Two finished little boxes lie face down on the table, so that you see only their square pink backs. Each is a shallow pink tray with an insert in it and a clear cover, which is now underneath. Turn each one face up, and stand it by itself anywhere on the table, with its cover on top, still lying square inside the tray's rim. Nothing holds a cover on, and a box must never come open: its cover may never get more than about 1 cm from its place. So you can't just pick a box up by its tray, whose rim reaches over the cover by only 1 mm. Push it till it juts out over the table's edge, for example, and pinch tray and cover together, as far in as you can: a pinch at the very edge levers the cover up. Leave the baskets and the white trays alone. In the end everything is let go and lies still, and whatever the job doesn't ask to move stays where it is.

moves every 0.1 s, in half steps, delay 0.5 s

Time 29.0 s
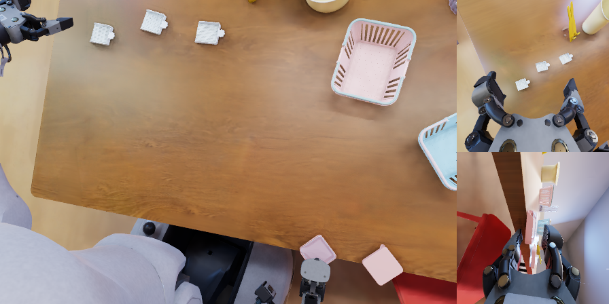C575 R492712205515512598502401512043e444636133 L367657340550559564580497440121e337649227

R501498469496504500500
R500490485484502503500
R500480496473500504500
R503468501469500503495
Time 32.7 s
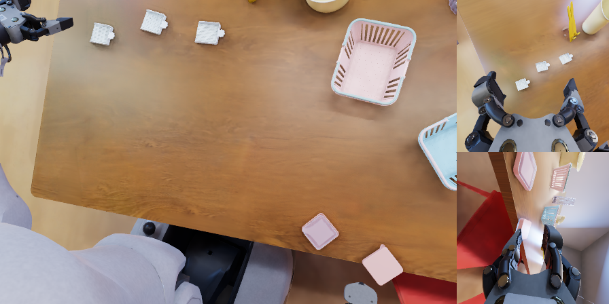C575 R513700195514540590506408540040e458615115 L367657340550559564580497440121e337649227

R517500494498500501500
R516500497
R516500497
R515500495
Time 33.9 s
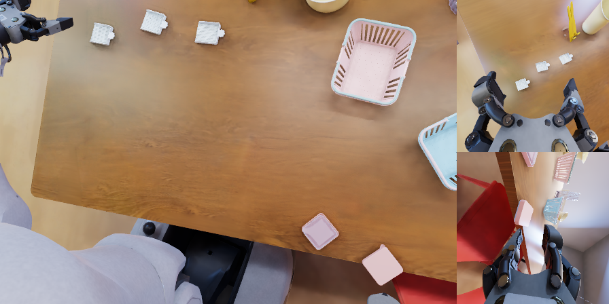C575 R523701191514542590507409541040e464616115 L367657340550559564580497440121e337649227

R504554500530502497510
R509536520519500498506
R512522536508500498500
R512506545e492530530
R507504543e485524525
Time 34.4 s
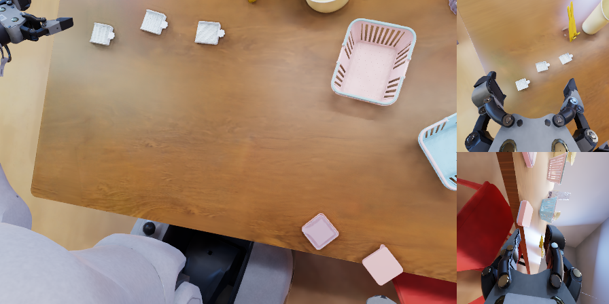C575 R522704189514528595504404527050e466624120 L367657340550559564580497440121e337649227

R510498537504504500495
R508498532503502501495
R502500519500500500492
R500500509500500500492
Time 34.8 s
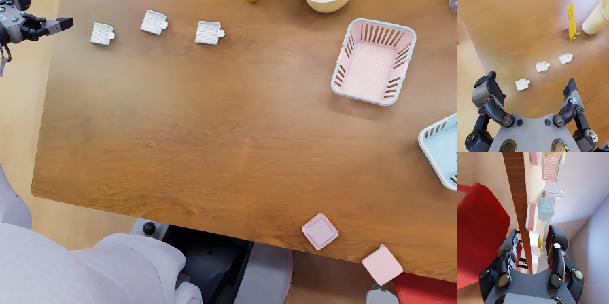C575 R523711193514517598502401517057e470635130 L367657340550559564580497440121e337649227

R499502503500500500492
R498502501500500500492
R498500501500500500492
R498500501500500500492
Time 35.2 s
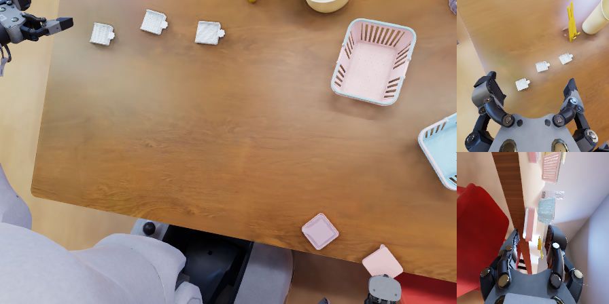C575 R525711199515516598503401516052e468638133 L367657340550559564580497440121e337649227

R498502501500500500492
R498502501500500500492
R500500500500500500492
R500500500500500500492
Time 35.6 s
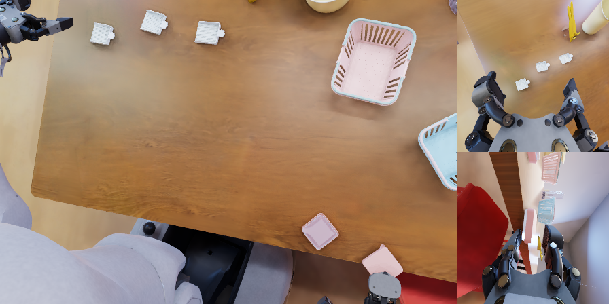C575 R525711200515516598502401515041e468638134 L367657340550559564580497440121e337649227

R500500500500500500492
R500500500500500500492
R500500500500500500492
R500500500500500500492
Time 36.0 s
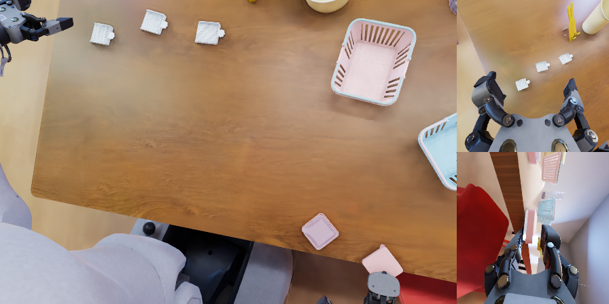C575 R525711200515516598502401515031e468638134 L367657340550559564580497440121e337649227

R500500500500500500492
R500500500500500500492
R500500500500500500495
R500500500500500500495
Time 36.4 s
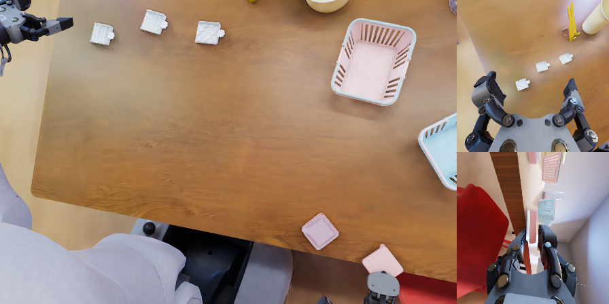C575 R525711200515516598502401515020e468638134 L367657340550559564580497440121e337649227

R500486500498500501506
R500474500496500502500
R498464496486500502500
R497460495477500502500e462452447
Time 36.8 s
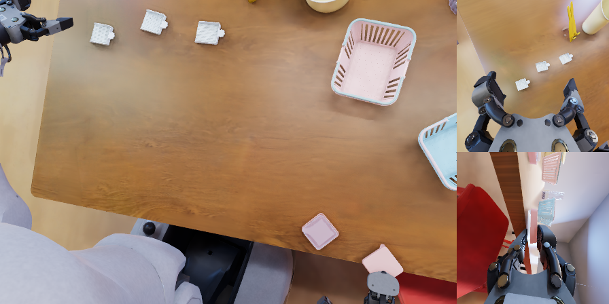C575 R525711200515516598502401515017e468638133 L367657340550559564580497440121e337649227

R496452495472498502500e466442445
R499452494470500503500
R498468496483498501500
R497486497
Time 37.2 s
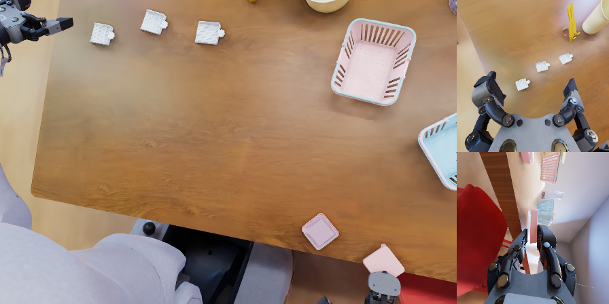C575 R525708201515519597504402518017e466635130 L367657340550559564580497440121e337649227

hold
hold
hold
hold
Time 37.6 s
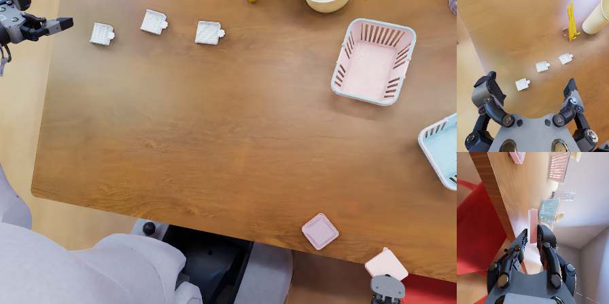C575 R525700200514536592506407536017e461625121 L367657340550559564580497440121e337649227

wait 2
R500498500506518541500
R500498500513534582500
R496498502515538594500
R498500501515538594500e509492496
R500498500515538594500e509494496
R497504499513538595500
R500502500515540594500
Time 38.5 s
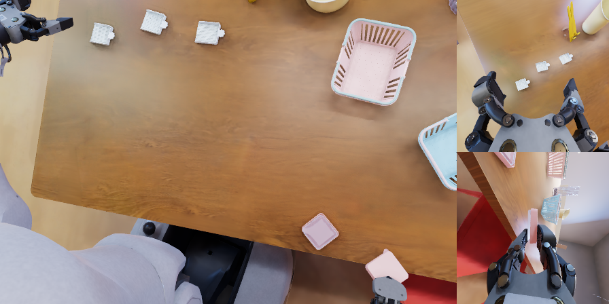C575 R525700200514538592529410533017e461623119 L367657340550559564580497440121e337649227

R501500502515540594500
R503498501515540594500e497506503
R503498503517542594500e516488492
R496504500516540603500
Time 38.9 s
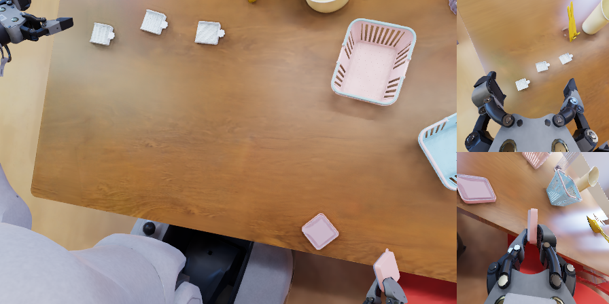C575 R525699200514538592587452507017e461623119 L367657340550559564580497440121e337649227

R491506500517542613500
R488504499519544623500e586438471
R487506500520548634500e598432474
R483508497521550647500e593436481
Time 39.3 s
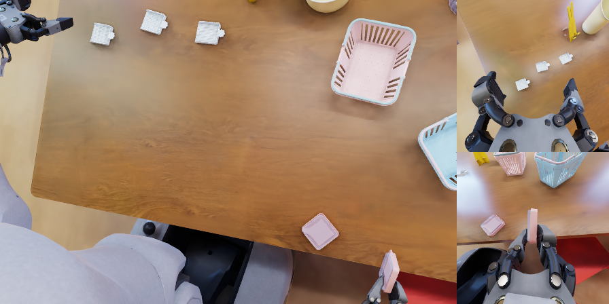C575 R526699200515537592598510480017e459625121 L367657340550559564580497440121e337649227

R480510496523554655500e581446489
R481508498517540622500e559462495
R481502498513526586500e540474497
R484500499509512549500e524484500
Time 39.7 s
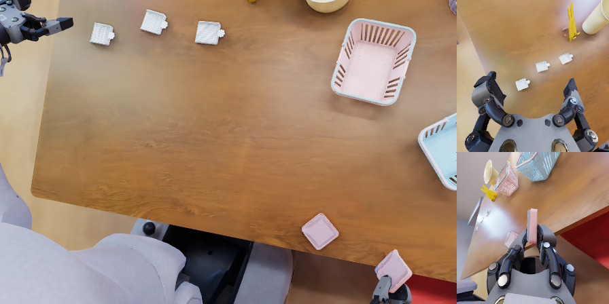C575 R527698201518535592567564462017e466620117 L367657340550559564580497440121e337649227

R490504498501500513500
R496504500
hold
hold
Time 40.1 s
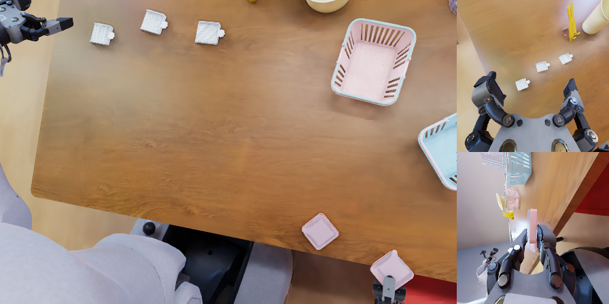C575 R527699200517537591508592461017e475614116 L367657340550559564580497440121e337649227

R498518501514500498500
R498534501531500495500
R501546502533502496500
R504546505530504497500e480604575
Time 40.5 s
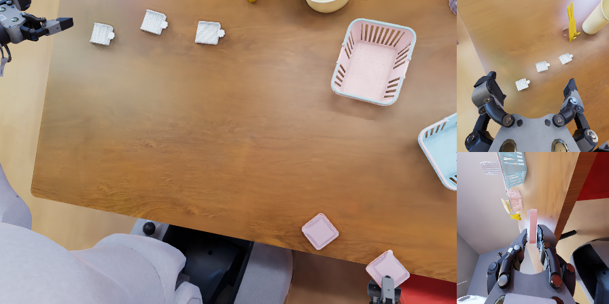C575 R525699200514537592495593463017e478613116 L367657340550559564580497440121e337649227

R505538506519502498500e476582564
R510530507511506499500
R509516505
R503510503
R499504503500500500514e479516512
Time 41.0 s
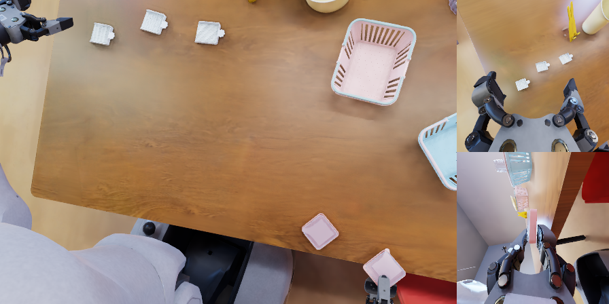C575 R524705200513519597498598481017e477625123 L367657340550559564580497440121e337649227

R499504503e474518514
R505500502502504499506
R503502503
R500506500500500500508
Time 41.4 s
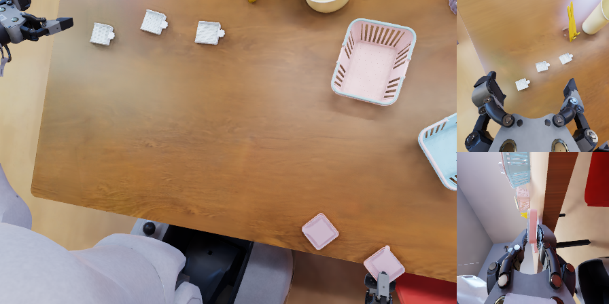C575 R525710200515512598498599488017e475635132 L367657340550559564580497440121e337649227

R500510500500500500510
R501512502501500502518e489518523
R502512504501500502513e489520525
R502506479502504499508
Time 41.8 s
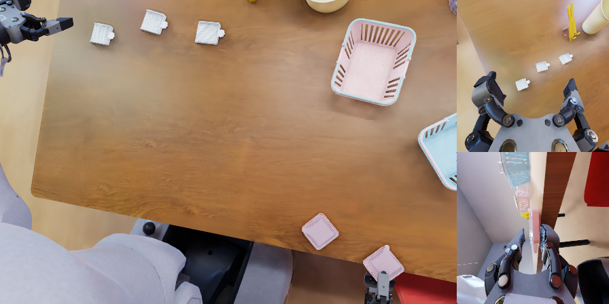C575 R525710200515512598498599488028e472638134 L367657340550559564580497440121e337649227

R494502454
R496502462
R496502467496502502500
R496498467
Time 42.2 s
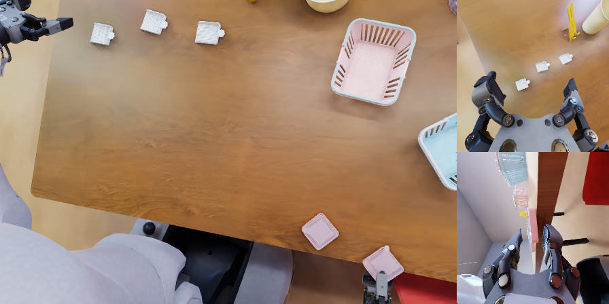C575 R525713200514513598498599487043e472639136 L367657340550559564580497440121e337649227

R496498467496500502500
R500490485484500503496
R502478499473500504500
R492466506469496503493e448438431
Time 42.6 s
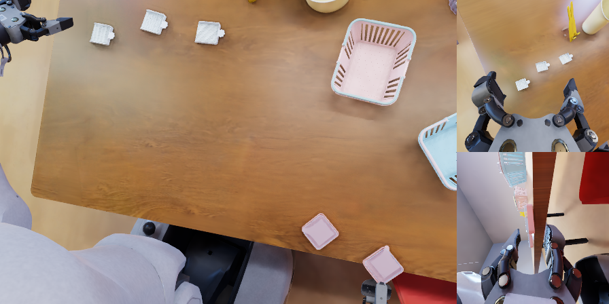C575 R524713194515512598498599488048e471640136 L367657340550559564580497440121e337649227

R489466505467498504495e454438442
R499472503480500500500
R494486501496498500500
hold
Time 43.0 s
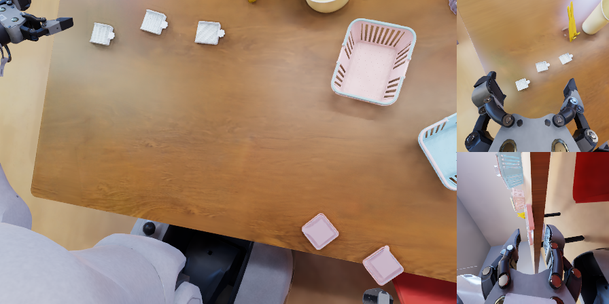C575 R525712190516521596496598480046e469636131 L367657340550559564580497440121e337649227

hold
hold
hold
R501502511
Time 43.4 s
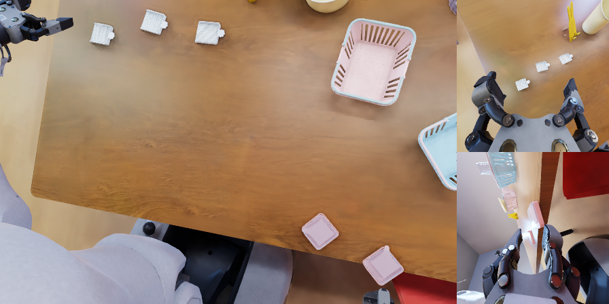C575 R524707191514537592494593463040e462626121 L367657340550559564580497440121e337649227

R504500522
R504500533
R505498535
R505498535
R505498535
R505498535
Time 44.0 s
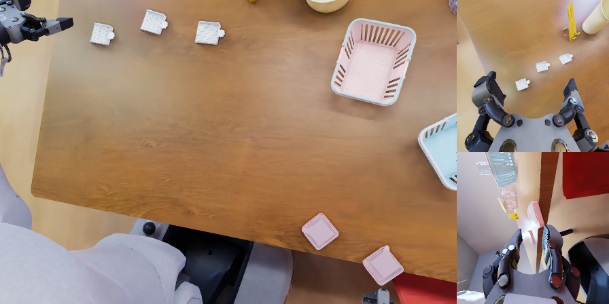C575 R524707192514537592494593463040e462626121 L367657340550559564580497440121e337649227

R505498535
R505498535
R505498535
R500482504
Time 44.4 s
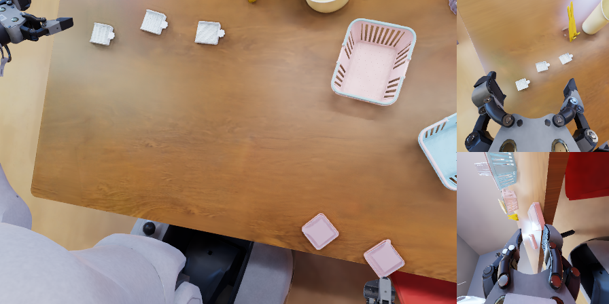C575 R525707198515537592494593463040e463628123 L367657340550559564580497440121e337649227

R496466473
R493456452497500499518
R493452451497500499518
R492442453498500501540
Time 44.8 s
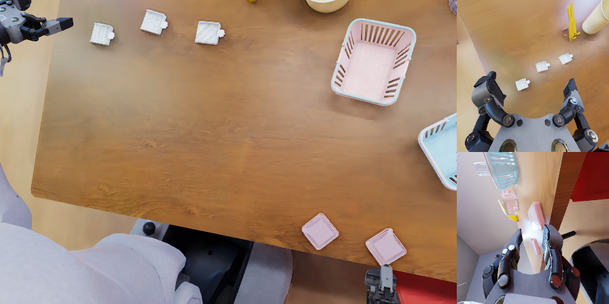C575 R525707203515537592494593463040e464629124 L367657340550559564580497440121e337649227

R493436452498500501540
R495460469499500498532e477472484
R498488486499500498514e486494498
R499500498500500500505
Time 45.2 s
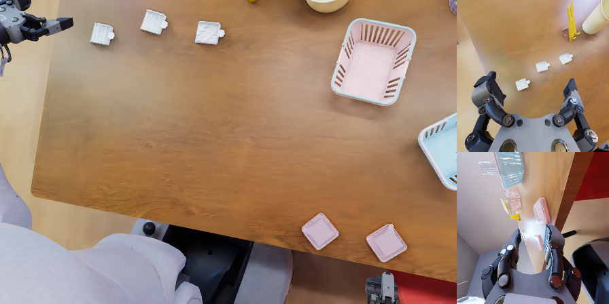C575 R525701201514537592494593463046e462625121 L367657340550559564580497440121e337649227

hold
hold
hold
hold
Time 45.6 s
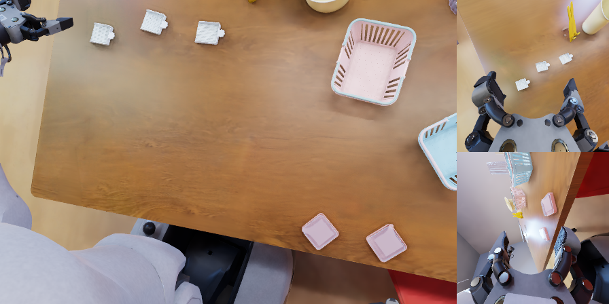C575 R524691193514537592494593463095e458617115 L367657340550559564580497440121e337649227

hold
hold
hold
hold
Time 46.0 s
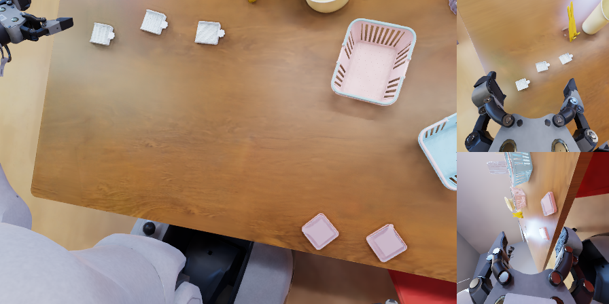C575 R524691193514537592494593463100e457617116 L367657340550559564580497440121e337649227

hold
hold
hold
hold
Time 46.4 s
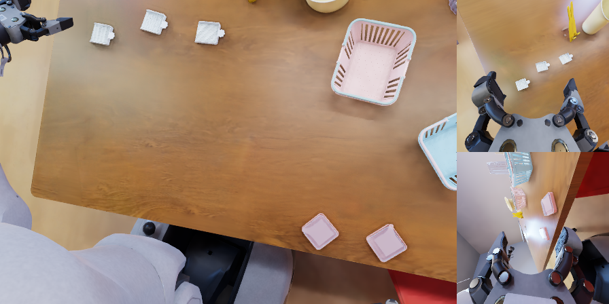C575 R524691193514537592494593463100e457617116 L367657340550559564580497440121e337649227

hold
hold
hold
hold
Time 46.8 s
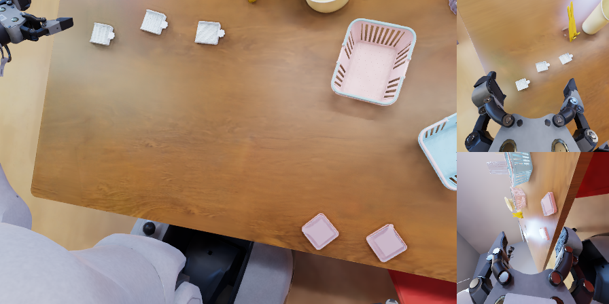C575 R524691193514537592494593463100e457617116 L367657340550559564580497440121e337649227

done
